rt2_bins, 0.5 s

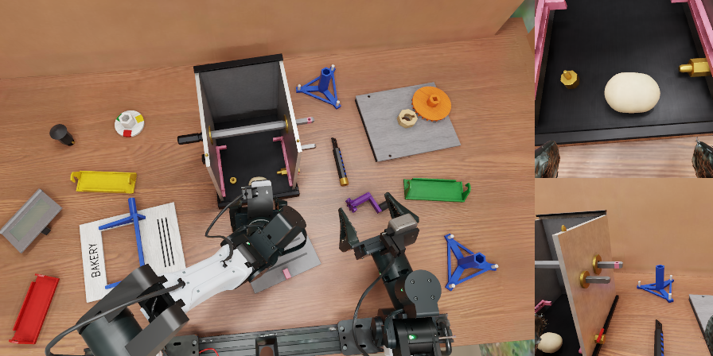R 240 -211 215, 97 24 0, 24 -97 -8, 92. L 306 -2 72, 76 0 -66, 0 -100 0, 79. Camera 54 -9 947, 34 -2 -94, -9 -100 -1

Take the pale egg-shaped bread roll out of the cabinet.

0 128 128 128 128 128 128 0 128 128 128 128 128 128 37
